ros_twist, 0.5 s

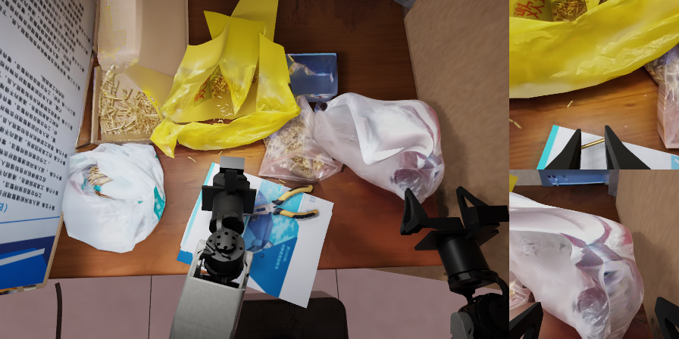R 439 -256 145, 93 -1 -37, -1 -100 0, 89. L 523 111 42, 83 -3 -56, -10 -99 -9, 19. Camera 356 71 694, 25 -2 -97, -4 -100 1

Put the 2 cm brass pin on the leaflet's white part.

right_twist: {linear: {x: 0.000, y: 0.000, z: 0.000}, angular: {x: 0.00, y: 0.00, z: 0.00}}
right_gripper: {position: 0.089}
left_twist: {linear: {x: -0.053, y: 0.043, z: -0.046}, angular: {x: 0.00, y: 0.01, z: 0.00}}
left_gripper: {position: 0.018}
